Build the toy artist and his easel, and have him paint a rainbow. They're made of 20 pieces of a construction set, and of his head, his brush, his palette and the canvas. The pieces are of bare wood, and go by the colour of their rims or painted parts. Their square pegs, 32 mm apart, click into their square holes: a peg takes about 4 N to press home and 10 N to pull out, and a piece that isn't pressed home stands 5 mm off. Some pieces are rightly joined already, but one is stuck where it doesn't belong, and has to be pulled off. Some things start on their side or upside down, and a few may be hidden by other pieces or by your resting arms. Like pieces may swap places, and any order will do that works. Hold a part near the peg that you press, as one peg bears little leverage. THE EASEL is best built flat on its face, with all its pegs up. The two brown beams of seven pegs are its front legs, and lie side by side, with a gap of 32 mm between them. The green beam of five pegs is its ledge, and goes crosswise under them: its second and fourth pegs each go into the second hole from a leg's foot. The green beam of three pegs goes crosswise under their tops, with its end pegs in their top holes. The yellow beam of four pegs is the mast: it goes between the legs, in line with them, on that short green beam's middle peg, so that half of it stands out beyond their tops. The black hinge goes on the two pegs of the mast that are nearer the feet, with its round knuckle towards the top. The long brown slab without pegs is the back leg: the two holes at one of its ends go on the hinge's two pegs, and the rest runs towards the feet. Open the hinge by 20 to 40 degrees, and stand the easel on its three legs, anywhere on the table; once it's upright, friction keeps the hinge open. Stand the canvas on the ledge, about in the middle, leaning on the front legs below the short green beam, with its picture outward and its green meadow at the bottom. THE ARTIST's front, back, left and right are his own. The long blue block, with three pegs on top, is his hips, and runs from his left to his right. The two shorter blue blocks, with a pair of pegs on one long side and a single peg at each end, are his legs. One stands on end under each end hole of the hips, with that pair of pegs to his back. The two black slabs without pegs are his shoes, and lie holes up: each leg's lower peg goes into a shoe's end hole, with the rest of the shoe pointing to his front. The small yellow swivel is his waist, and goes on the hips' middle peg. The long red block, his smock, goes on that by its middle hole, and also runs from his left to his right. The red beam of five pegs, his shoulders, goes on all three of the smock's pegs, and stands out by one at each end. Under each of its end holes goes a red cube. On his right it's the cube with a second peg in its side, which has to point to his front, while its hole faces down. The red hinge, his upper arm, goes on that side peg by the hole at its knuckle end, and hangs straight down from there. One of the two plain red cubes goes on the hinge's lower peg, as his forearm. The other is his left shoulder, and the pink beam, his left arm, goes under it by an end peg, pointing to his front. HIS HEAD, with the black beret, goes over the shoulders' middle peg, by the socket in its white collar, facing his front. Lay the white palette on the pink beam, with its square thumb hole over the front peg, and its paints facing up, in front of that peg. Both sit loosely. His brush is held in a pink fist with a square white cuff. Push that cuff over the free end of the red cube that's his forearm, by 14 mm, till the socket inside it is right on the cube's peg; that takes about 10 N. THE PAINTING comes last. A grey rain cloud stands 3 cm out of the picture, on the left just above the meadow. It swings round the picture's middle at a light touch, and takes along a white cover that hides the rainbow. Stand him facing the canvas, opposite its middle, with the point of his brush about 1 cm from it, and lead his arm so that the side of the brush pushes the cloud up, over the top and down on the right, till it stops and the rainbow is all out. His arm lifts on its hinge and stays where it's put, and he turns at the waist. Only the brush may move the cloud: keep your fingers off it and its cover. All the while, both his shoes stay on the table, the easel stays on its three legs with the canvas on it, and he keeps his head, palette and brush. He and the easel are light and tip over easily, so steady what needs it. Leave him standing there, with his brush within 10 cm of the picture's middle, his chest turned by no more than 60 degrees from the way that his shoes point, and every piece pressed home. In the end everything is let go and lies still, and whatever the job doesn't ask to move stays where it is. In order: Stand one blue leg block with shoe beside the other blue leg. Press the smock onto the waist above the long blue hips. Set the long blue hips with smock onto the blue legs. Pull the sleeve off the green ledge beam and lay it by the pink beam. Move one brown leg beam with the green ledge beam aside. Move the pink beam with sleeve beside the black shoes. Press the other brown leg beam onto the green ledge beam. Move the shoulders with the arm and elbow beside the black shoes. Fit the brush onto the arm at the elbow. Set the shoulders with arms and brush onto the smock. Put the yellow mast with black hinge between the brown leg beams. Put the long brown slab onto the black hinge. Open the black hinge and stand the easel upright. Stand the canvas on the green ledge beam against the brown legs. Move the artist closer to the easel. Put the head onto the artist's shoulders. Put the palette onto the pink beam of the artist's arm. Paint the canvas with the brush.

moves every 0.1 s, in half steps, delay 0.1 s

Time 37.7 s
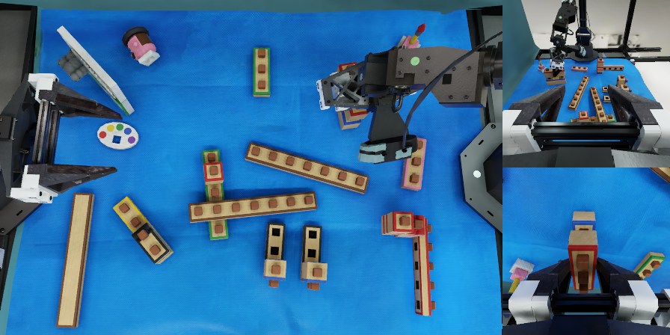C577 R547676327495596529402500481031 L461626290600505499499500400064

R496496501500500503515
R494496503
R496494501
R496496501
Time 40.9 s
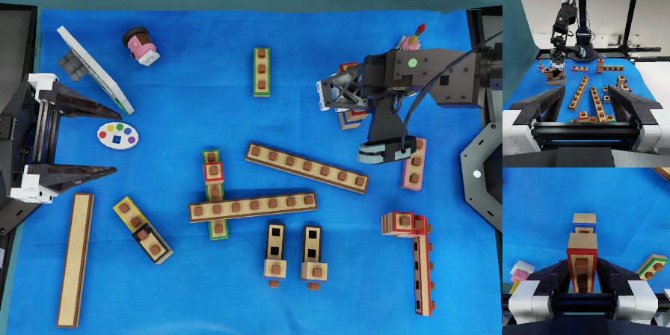C577 R547677327496596529402501481031 L461626290600505499499500400064

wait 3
R499496501
R493466495500496503490
R485436492500494503490
R461418473500482506490
R442420452500468506490
R433442434500460503490
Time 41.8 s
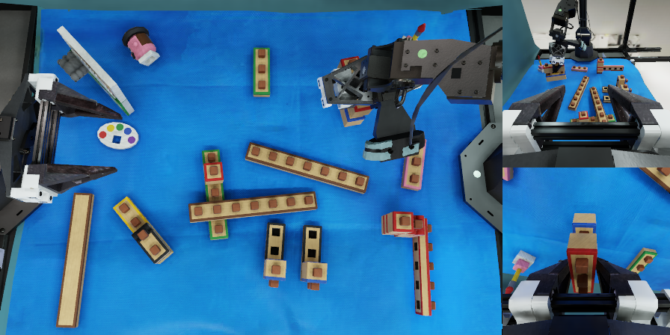C577 R545669325494596528403502475031 L461626290600505499499500400064

R435458429500460503490
R448474447500470503490
R454478447500470503490
R454472442500468503490
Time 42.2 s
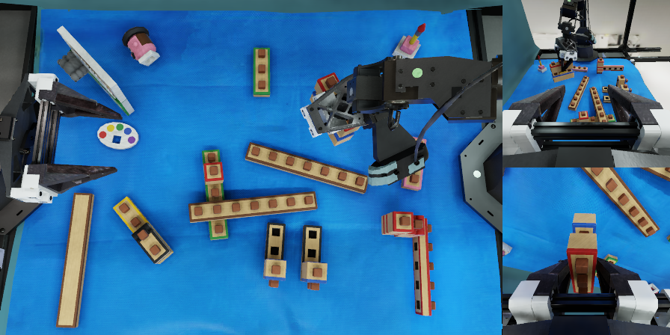C577 R536663315488596525411501455031 L461626290600505499499500400064

R457474444500470503490
R457472439500470503490
R459472432500468503490
R464474441500472503490
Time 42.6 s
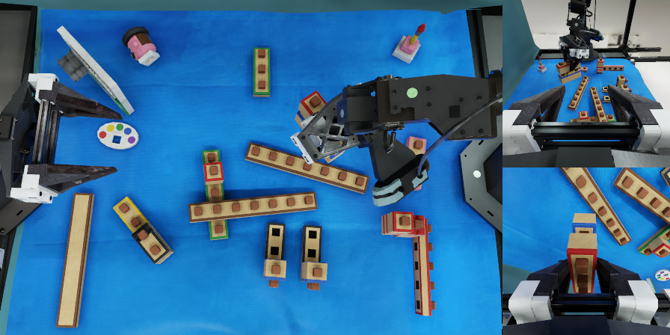C577 R530659305484596522420501439031 L461626290600505499499500400064

R466472436500470503490
R466470431500466503490
R470472435500470503490
R473472430500470503490
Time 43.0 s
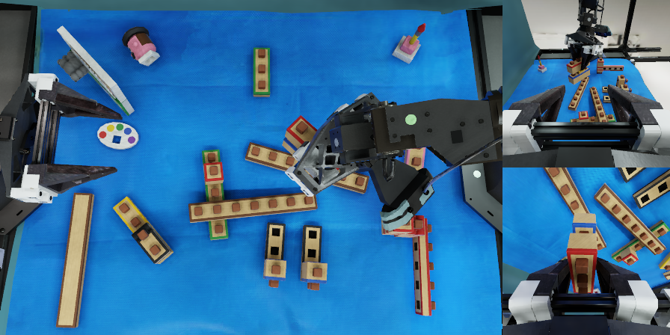C577 R526656294480596519433501426031 L461626290600505499499500400064

R473470427500468503490
R476472433500472503490
R480470428498470504490
R482470424498468504490
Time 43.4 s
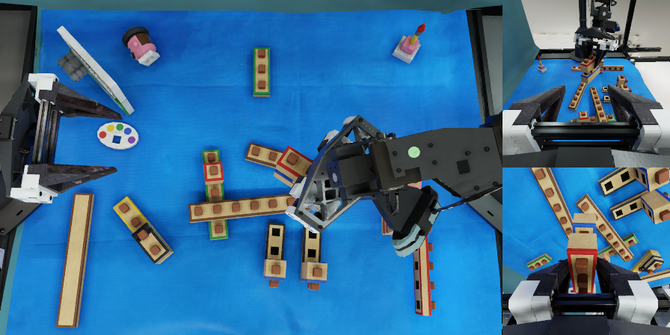C577 R523652283477596515447501415031 L461626290600505499499500400064

R483472431498472504490
R486470426498470504490
R489466420500468506490
R492470426500470506490
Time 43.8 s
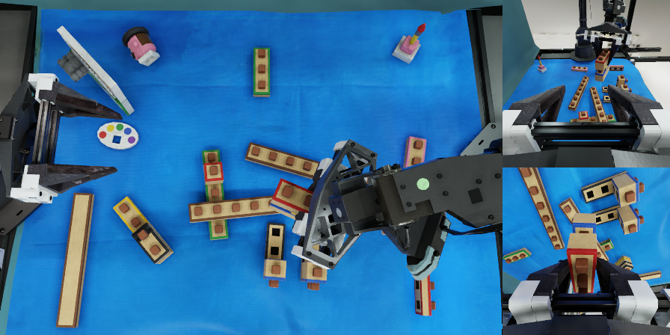C577 R522648272474596511463500407031 L461626290600505499499500400064

R493468422498468504490
R496468419498466504490
R497468426498470504490
R502468422498470504490
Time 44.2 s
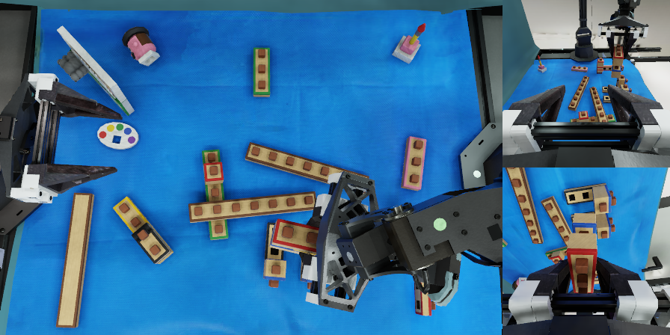C577 R522645260472596505481500402031 L461626290600505499499500400064

R504466425498470504490
R504470436498476504490
R499490457500484503490
R491508476500490503490
